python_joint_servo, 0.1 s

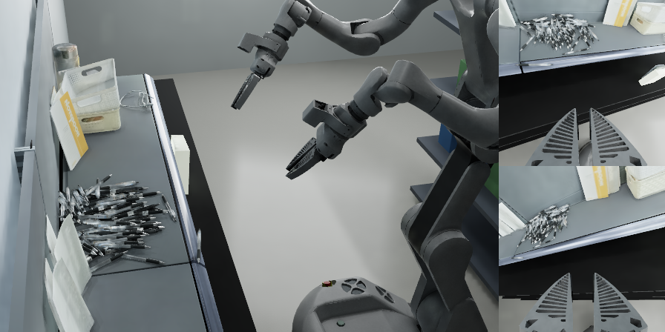R joints -49 -24 6 -102 108 -75 -62, 502 -194 142, 62 33 -71, 0 -91 -42, 40. L joints 50 47 6 -111 -98 78 39, 453 212 131, 55 -30 -78, -31 -94 14, 22. Base. Camera 945 1718 1069, -21 -84 -50, -97 24 0
right.servo_j([-0.863, -0.427, 0.097, -1.778, 1.877, -1.309, -1.084])
right.gripper.move(0.040)
left.servo_j([0.865, 0.822, 0.101, -1.946, -1.718, 1.362, 0.672])
left.gripper.move(0.022)
base.move(0.000, 0.000, 0.000)

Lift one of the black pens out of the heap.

right.gripper.move(0.039)
base.move(0.010, -0.001, -0.002)
